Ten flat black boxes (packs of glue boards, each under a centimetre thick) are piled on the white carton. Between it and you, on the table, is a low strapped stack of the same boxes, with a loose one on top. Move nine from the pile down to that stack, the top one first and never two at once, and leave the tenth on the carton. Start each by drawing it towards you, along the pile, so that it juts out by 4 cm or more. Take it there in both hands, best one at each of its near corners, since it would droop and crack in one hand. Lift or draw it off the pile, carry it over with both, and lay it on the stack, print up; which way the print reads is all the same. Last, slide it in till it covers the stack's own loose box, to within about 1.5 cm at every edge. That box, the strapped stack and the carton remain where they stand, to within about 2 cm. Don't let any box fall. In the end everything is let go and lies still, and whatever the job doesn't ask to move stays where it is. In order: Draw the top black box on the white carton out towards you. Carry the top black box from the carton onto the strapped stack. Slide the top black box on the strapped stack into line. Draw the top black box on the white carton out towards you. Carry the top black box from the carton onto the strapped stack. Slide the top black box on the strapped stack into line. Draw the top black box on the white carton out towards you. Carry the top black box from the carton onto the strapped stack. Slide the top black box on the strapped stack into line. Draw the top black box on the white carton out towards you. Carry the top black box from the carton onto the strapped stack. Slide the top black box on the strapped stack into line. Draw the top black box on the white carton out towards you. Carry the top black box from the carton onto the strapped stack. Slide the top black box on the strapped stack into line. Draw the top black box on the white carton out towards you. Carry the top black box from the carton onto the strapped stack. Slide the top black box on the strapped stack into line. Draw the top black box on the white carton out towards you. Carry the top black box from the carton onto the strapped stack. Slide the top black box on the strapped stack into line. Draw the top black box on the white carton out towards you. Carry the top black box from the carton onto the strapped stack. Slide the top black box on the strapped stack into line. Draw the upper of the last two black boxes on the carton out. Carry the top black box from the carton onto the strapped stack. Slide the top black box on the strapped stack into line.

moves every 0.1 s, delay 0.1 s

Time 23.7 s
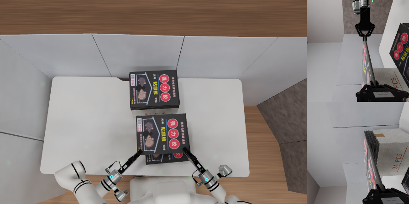C575 R538779262438500579500600500007e618745173 L489779259572500569499600501007e421741237

R521546460497499499494 L520546458497499499494
R516553473497499499494 L515553470497499500494
R512558482497499500494 L511557479497498500494e519529452
R507554492 L506553489e521524454
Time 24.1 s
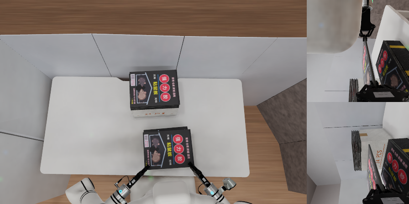C575 R546802246436504577501600495007e613750175 L498802243572503570501600495007e429758217

R503548497 L503547495
R500532501 L500531499
R499518502 L499517500
R500507501 L499507500
